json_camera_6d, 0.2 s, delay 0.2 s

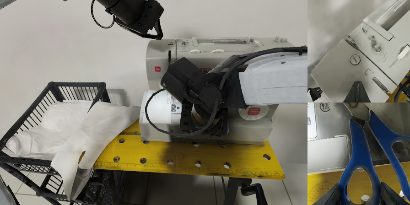R 125 62 495, 14 31 94, 98 12 -19, 42. L 10 -165 443, 58 22 79, 64 48 -60, 0. Camera 498, -6 -74 -67
{"right": {"position": [0.125, 0.062, 0.495], "rotation": [0.168, -0.942, 0.289, 0.976, 0.116, -0.186], "gripper": 0.042}, "left": {"position": [0.010, -0.165, 0.443], "rotation": [0.512, -0.848, -0.139, 0.637, 0.483, -0.601], "gripper": 0.000}}

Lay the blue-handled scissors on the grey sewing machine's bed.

{"right": {"position": [0.128, 0.071, 0.498], "rotation": [0.153, -0.938, 0.310, 0.976, 0.095, -0.196], "gripper": 0.032}, "left": {"position": [0.010, -0.165, 0.443], "rotation": [0.512, -0.848, -0.139, 0.637, 0.483, -0.601], "gripper": 0.000}}
